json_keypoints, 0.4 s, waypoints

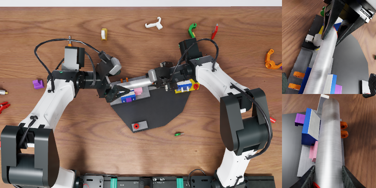R 369 -13 94, -2 83 -56, 94 21 28, 30. L 346 89 147, 19 -83 -53, -88 -38 29, 93. Camera 41 24 908, 32 0 -95, 0 -100 0
{"right": {"points": [371.4, -112.2, 161.0, 345.6, -18.3, 86.6, 392.2, -7.7, 100.5]}, "left": {"points": [324.1, 188.1, 211.0, 296.9, 67.4, 163.3, 396.1, 110.5, 131.0]}}

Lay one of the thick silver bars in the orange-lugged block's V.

{"right": {"points": [370.7, -104.8, 159.8, 352.1, -2.5, 98.9, 370.9, 1.9, 104.0]}, "left": {"points": [324.0, 188.1, 210.9, 296.5, 67.2, 163.4, 396.4, 110.7, 130.9]}}
